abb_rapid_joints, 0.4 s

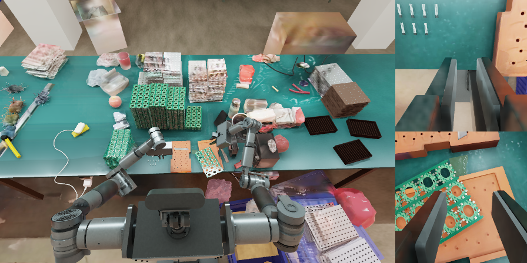R joints 143 -92 -76 -64 27 113 -78, 561 -177 144, 8 59 -80, 99 -12 0, 28. L joints -129 -99 144 -93 -30 121 -67, 464 137 124, 1 0 -100, 2 -100 0, 13. Camera -107 -41 1309, 54 -4 -84, -3 -100 2
T_ROB_R: MoveAbsJ [142.8,-91.5,-76.3,-64.2,27.5,113.5,-78.5], vmax, fine, tool0;
T_ROB_R: g_MoveTo 27.9;
T_ROB_L: MoveAbsJ [-128.6,-99.2,143.6,-93.3,-29.6,121.1,-67.0], vmax, fine, tool0;
T_ROB_L: g_MoveTo 12.6;

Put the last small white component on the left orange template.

Stop;
